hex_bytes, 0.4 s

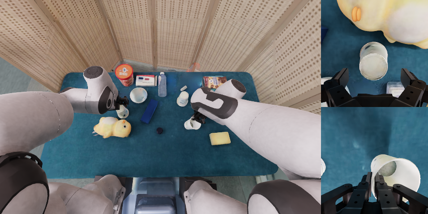R 204 761 242, -30 95 -9, 6 -7 -100, 5. L -241 747 304, 0 100 -1, -99 0 -10, 80. Camera 871, 1 93 37, 100 -1 0

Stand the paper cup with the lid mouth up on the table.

847805863731A9887BFEF8008008008008008000EF
